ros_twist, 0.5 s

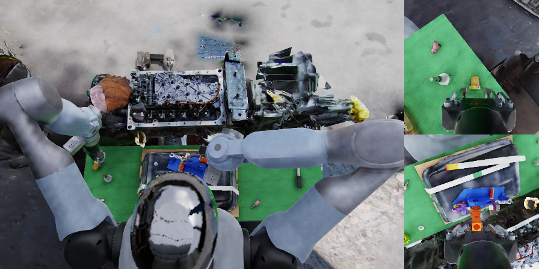R 320 -50 704, 30 15 -94, 25 94 22, 22. L 328 397 509, -17 10 -98, 55 84 -1, 42. Camera -28 -38 1726, 38 1 -92, 6 -100 1

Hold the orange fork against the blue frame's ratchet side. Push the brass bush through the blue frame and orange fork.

right_twist: {linear: {x: 0.000, y: 0.000, z: 0.000}, angular: {x: 0.00, y: 0.00, z: 0.00}}
right_gripper: {position: 0.000}
left_twist: {linear: {x: -0.001, y: 0.001, z: -0.005}, angular: {x: 0.00, y: 0.00, z: -0.01}}
left_gripper: {position: 0.000}
